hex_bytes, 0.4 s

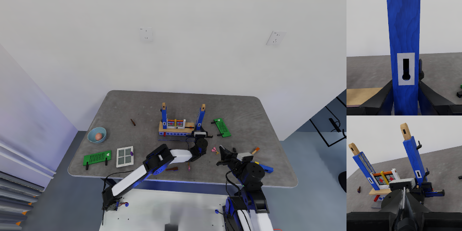R 239 631 319, -36 18 92, 88 39 27, 0. L 177 784 555, 3 0 100, 100 2 -3, 26. Camera 890, 1 77 64, 100 -1 0

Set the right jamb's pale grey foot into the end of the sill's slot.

800800800800800800FFF7FC7D97FF800800800FFF
